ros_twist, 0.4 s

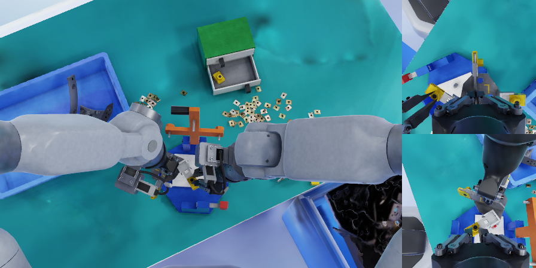R 343 14 136, 3 42 -91, 100 -1 3, 12. L 377 78 106, 4 -13 -99, 43 90 -10, 4. Camera 115 3 1254, 29 0 -96, -2 -100 0

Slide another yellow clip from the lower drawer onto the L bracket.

right_twist: {linear: {x: 0.034, y: 0.018, z: 0.000}, angular: {x: 0.00, y: 0.00, z: 0.00}}
right_gripper: {position: 0.000}
left_twist: {linear: {x: 0.003, y: 0.001, z: 0.000}, angular: {x: 0.00, y: -0.01, z: 0.00}}
left_gripper: {position: 0.000}
